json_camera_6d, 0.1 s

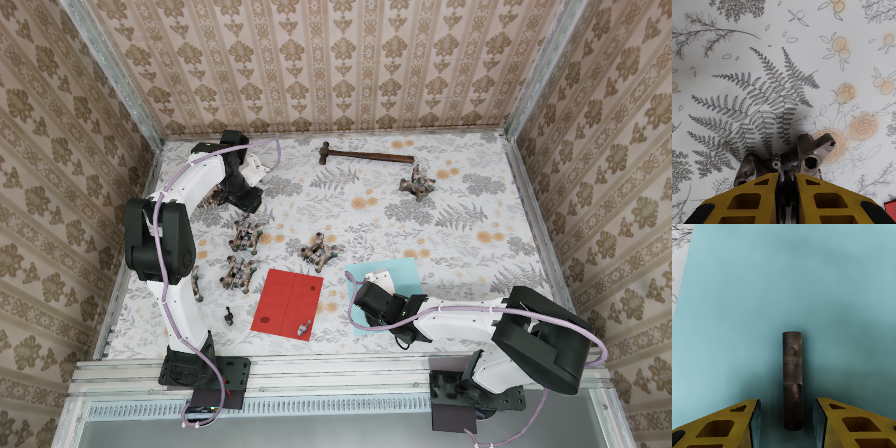R 107 208 960, -12 5 99, 95 -27 13, 27. L -226 -46 1026, 12 39 91, 86 41 -29, 6. Camera 946, -3 -52 -85
{"right": {"position": [0.107, 0.208, 0.960], "rotation": [-0.275, -0.961, 0.017, 0.954, -0.270, 0.133], "gripper": 0.027}, "left": {"position": [-0.226, -0.046, 1.026], "rotation": [0.488, -0.825, 0.286, 0.865, 0.412, -0.287], "gripper": 0.006}}

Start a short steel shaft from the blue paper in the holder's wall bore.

{"right": {"position": [0.108, 0.209, 0.962], "rotation": [-0.275, -0.961, 0.022, 0.954, -0.270, 0.129], "gripper": 0.025}, "left": {"position": [-0.226, -0.046, 1.026], "rotation": [0.488, -0.825, 0.286, 0.865, 0.412, -0.288], "gripper": 0.000}}
